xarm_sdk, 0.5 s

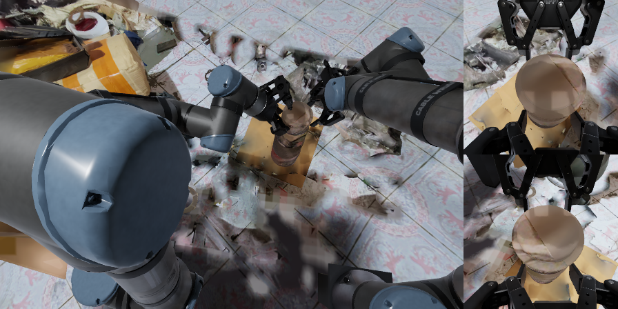R 517 -152 309, -20 54 -82, 94 34 0, 66. L 488 -68 315, 20 -54 -82, -94 -35 0, 65. Camera 78 1 1002, 37 11 -92, 13 -99 -7
right.set_servo_cartesian([516.9, -151.9, 308.9, -179.7, -35.1, 109.8])
right.set_gripper_position(639)
left.set_servo_cartesian([488.0, -67.7, 315.3, 179.8, -34.8, -69.4])
left.set_gripper_position(633)

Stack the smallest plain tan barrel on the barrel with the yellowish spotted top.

right.set_servo_cartesian([523.9, -172.3, 356.8, -179.6, -35.2, 109.5])
right.set_gripper_position(850)
left.set_servo_cartesian([481.3, -49.3, 360.1, 179.8, -34.9, -70.1])
left.set_gripper_position(850)
